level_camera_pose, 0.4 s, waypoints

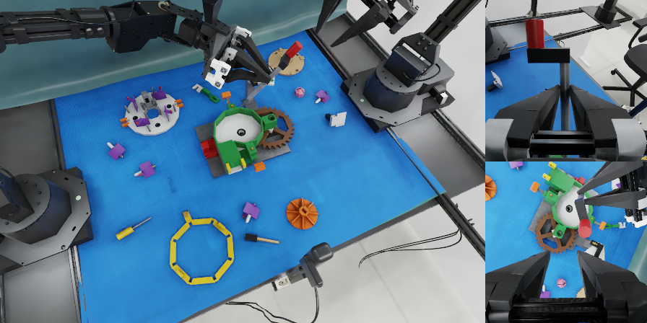R 153 301 400, -49 86 -15, -71 -29 64, 29. L 52 376 376, 90 29 -34, -27 -25 -93, 9. Camera 646, 2 89 46, 100 -2 0
R538575350451586485429471564029 L513594344590529466473475407009

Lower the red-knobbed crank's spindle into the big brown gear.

R534576347450585485421461547029 L517598340591525467475470408000
